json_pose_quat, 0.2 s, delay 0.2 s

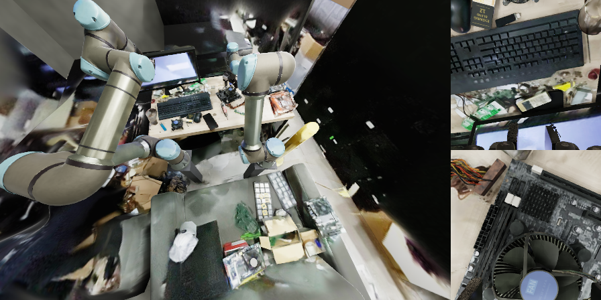R 616 -83 81, 0 -1 -100, 63 78 -1, 87. L 368 376 412, 48 1 -88, -2 100 0, 25. Camera -294 -4 874, 39 -2 -92, -2 -100 1
{"right": {"position": [0.616, -0.083, 0.081], "rotation": [0.001, 0.334, 0.943, -0.004], "gripper": 0.087}, "left": {"position": [0.368, 0.376, 0.412], "rotation": [0.247, -0.010, 0.969, 0.000], "gripper": 0.025}}

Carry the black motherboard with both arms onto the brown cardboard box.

{"right": {"position": [0.616, -0.083, 0.090], "rotation": [0.000, 0.334, 0.942, -0.002], "gripper": 0.045}, "left": {"gripper": 0.026}}
